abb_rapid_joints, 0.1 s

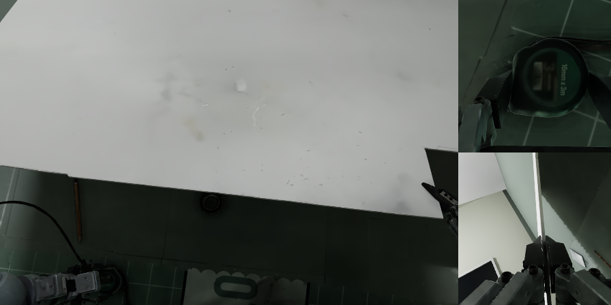R joints -154 36 66 118 144 -29 -25, 264 -309 393, 76 56 -32, -44 9 -89, 4. L joints 86 -37 -10 -75 9 -17 43, 165 341 18, 7 -49 -87, -99 -14 0, 63. Camera 138 49 1199, 26 -2 -96, -9 -100 0
T_ROB_R: MoveAbsJ [-153.7,35.6,66.5,117.8,143.9,-29.4,-25.1], vmax, fine, tool0;
T_ROB_R: g_MoveTo 3.7;
T_ROB_L: MoveAbsJ [86.0,-37.3,-9.7,-74.9,9.1,-17.1,42.8], vmax, fine, tool0;
T_ROB_L: g_MoveTo 62.8;

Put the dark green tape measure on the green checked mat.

T_ROB_R: g_MoveTo 0.0;
T_ROB_L: MoveAbsJ [85.9,-37.4,-9.8,-74.9,9.1,-17.3,42.6], vmax, fine, tool0;
T_ROB_L: g_MoveTo 28.9;
